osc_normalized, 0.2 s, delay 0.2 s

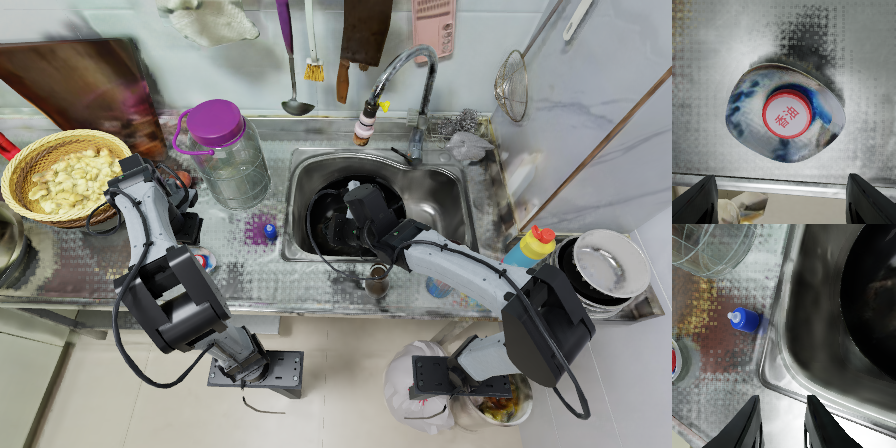R 291 70 140, 45 59 -67, 23 -80 -55, 23. L 251 410 135, 8 12 -99, 0 -99 -12, 62. Camera -99 35 845, 49 3 -87, 4 -100 -1

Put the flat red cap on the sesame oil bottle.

[0.000, 0.000, 0.000, 0.000, 0.000, 0.000, 0.51, 0.011, 0.017, -0.099, -0.012, 0.006, 0.013, -0.27]
